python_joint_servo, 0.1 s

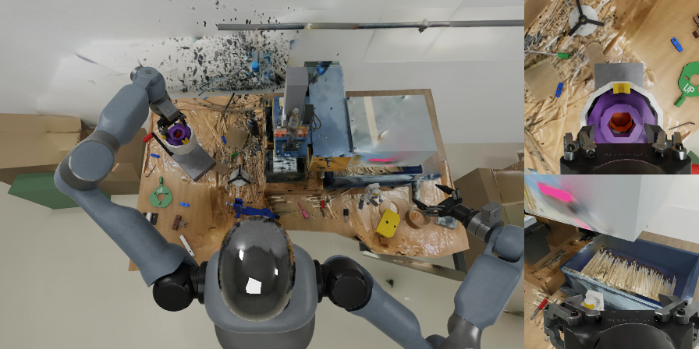R joints -120 39 108 93 37 -24 -76, 294 -572 282, 70 40 -60, 49 -87 -2, 103. L joints 112 56 -60 -70 -31 -32 68, 567 328 250, 1 -1 -100, -68 73 -1, 68. Camera -16 -15 1283, 36 1 -93, -1 -100 -1
right.servo_j([-2.090, 0.682, 1.882, 1.624, 0.644, -0.421, -1.334])
right.gripper.move(0.103)
left.servo_j([1.950, 0.979, -1.053, -1.217, -0.535, -0.556, 1.183])
left.gripper.move(0.068)

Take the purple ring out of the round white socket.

left.servo_j([1.953, 0.978, -1.052, -1.220, -0.533, -0.555, 1.182])
